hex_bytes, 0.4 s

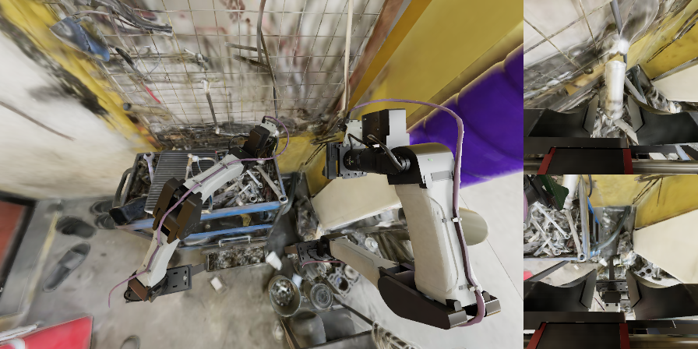R 269 448 231, -6 86 51, 99 -1 13, 59. L 61 637 437, 36 54 76, 90 0 -43, 61. Camera 731, 8 90 42, 100 -8 0

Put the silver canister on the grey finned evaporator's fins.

7E880A80A7DA7FF7DE50978F80C92B7F18038054C1
